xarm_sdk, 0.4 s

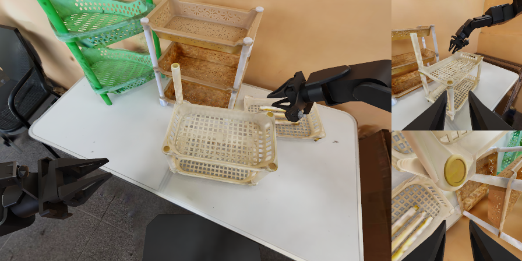R 568 -210 170, 36 56 -74, 45 59 67, 30. L 321 205 261, 44 -90 -4, -90 -44 0, 29. Base. Camera 219 26 586, 50 0 -87, 0 -100 0
right.set_servo_cartesian([568.2, -210.2, 170.3, 138.0, -2.3, 145.0])
right.set_gripper_position(256)
left.set_servo_cartesian([321.4, 204.6, 261.1, -177.4, -87.6, -66.7])
left.set_gripper_position(242)
base.move(0.0, 0.0, 0.0)

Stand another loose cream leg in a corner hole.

right.set_servo_cartesian([578.3, -257.0, 139.0, 142.4, -12.6, 132.8])
right.set_gripper_position(260)
left.set_servo_cartesian([321.5, 204.6, 260.9, -177.2, -87.5, -66.9])
left.set_gripper_position(247)
